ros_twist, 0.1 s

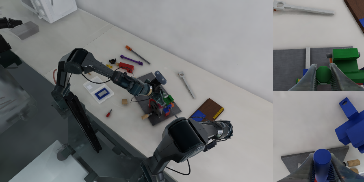R 269 -296 98, 3 52 -85, -93 33 17, 17. L 339 -98 134, 67 -25 -70, -35 -94 0, 18. Camera -153 -356 907, 44 39 -81, 67 -75 0

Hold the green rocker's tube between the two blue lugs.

right_twist: {linear: {x: 0.001, y: 0.003, z: 0.000}, angular: {x: 0.00, y: 0.00, z: 0.00}}
right_gripper: {position: 0.000}
left_twist: {linear: {x: 0.000, y: 0.000, z: 0.000}, angular: {x: 0.00, y: 0.00, z: 0.00}}
left_gripper: {position: 0.000}
